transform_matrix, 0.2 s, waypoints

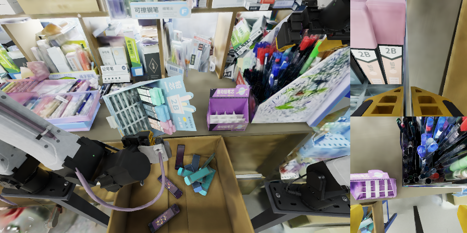R 277 -349 328, 51 0 -86, -1 -100 0, 94. L 135 64 102, 91 -32 -28, -37 -28 -89, 3. Camera -157 -43 499, 69 6 -72, 6 -100 -2
right matrix: 0.860 -0.010 0.510 0.277 -0.011 -1.000 -0.001 -0.349 0.510 -0.005 -0.860 0.328; gripper: 0.094
left matrix: -0.202 -0.373 0.906 0.135 -0.907 -0.277 -0.316 0.064 0.369 -0.886 -0.282 0.102; gripper: 0.003

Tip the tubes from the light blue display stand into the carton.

right matrix: 0.860 -0.010 0.511 0.277 -0.011 -1.000 -0.001 -0.349 0.511 -0.005 -0.860 0.328
left matrix: -0.307 -0.228 0.924 0.121 -0.952 0.077 -0.297 0.060 -0.004 -0.971 -0.240 0.102; gripper: 0.001
